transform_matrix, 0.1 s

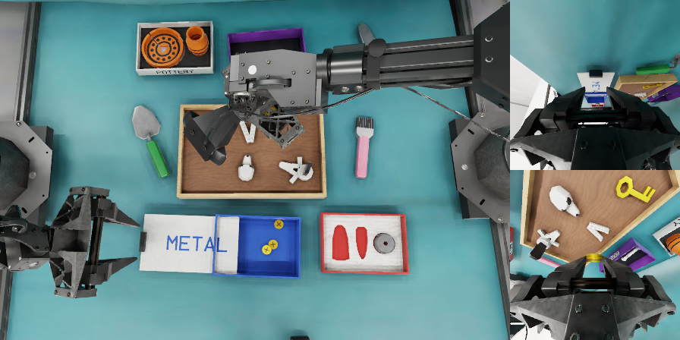R 98 -33 73, 14 -19 -97, 80 60 0, 32. L -123 202 86, -4 -50 -87, 100 -6 -1, 47. Camera -128 -3 673, 20 0 -98, -2 -100 0
right matrix: -0.582 0.800 0.143 0.098 0.777 0.600 -0.189 -0.033 -0.237 0.001 -0.971 0.073; gripper: 0.032
left matrix: 0.050 0.998 -0.036 -0.123 0.864 -0.062 -0.499 0.202 -0.501 -0.006 -0.866 0.086; gripper: 0.047

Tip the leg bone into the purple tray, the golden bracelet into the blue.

right matrix: -0.680 0.710 0.185 0.067 0.690 0.704 -0.166 -0.032 -0.248 0.015 -0.969 0.080; gripper: 0.000
left matrix: 0.050 0.998 -0.035 -0.123 0.864 -0.061 -0.500 0.202 -0.501 -0.005 -0.865 0.086
